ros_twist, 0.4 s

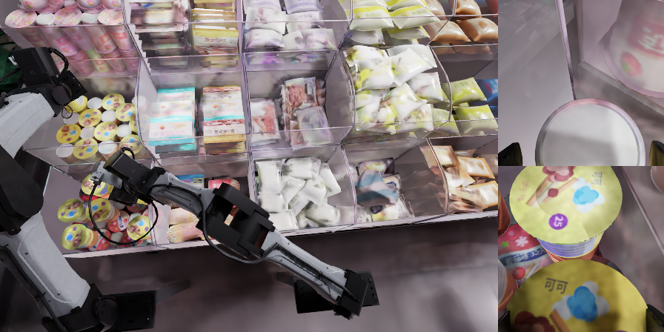R 334 319 15, 18 73 -66, 97 -25 0, 66. L 598 461 155, 63 50 -59, 62 -79 -1, 68. Camera 83 -38 705, 39 -7 -92, -8 -100 4

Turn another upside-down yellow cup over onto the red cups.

right_twist: {linear: {x: 0.000, y: 0.000, z: 0.000}, angular: {x: 0.00, y: 0.00, z: 0.00}}
right_gripper: {position: 0.055}
left_twist: {linear: {x: -0.001, y: 0.001, z: -0.004}, angular: {x: 0.00, y: 0.01, z: 0.00}}
left_gripper: {position: 0.065}
